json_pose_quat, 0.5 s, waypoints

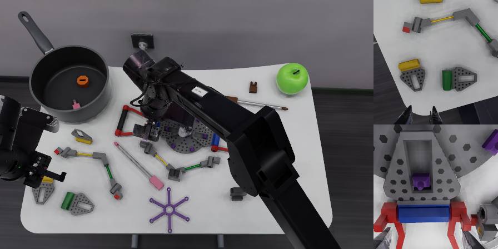R 402 69 26, 3 21 -98, -98 20 1, 60. L 241 271 153, 21 -6 -98, -33 -94 -1, 15. Camera 19 -13 841, 42 -2 -91, 0 -100 2
{"right": {"position": [0.402, 0.069, 0.026], "rotation": [0.080, -0.626, 0.772, 0.072], "gripper": 0.060}, "left": {"position": [0.241, 0.271, 0.153], "rotation": [0.012, 0.980, -0.168, 0.107], "gripper": 0.015}}

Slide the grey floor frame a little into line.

{"right": {"position": [0.382, 0.063, 0.055], "rotation": [0.095, -0.820, 0.564, 0.032], "gripper": 0.023}, "left": {"position": [0.240, 0.273, 0.152], "rotation": [0.006, 0.980, -0.167, 0.105]}}
